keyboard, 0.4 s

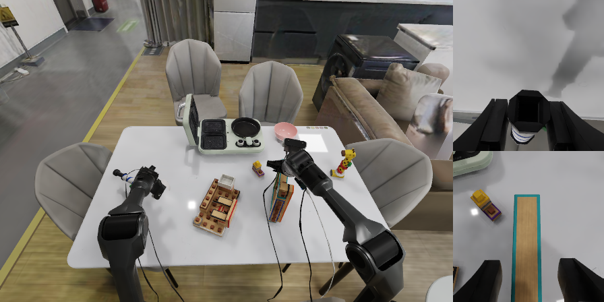R 241 638 516, 13 82 55, 97 1 -25, 43. L -347 784 541, -42 81 41, -44 21 -87, 27. Camera 875, 2 73 69, 100 -2 0

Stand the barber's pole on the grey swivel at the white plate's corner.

L> d35 r19 s20 i3 q10 l12 x14
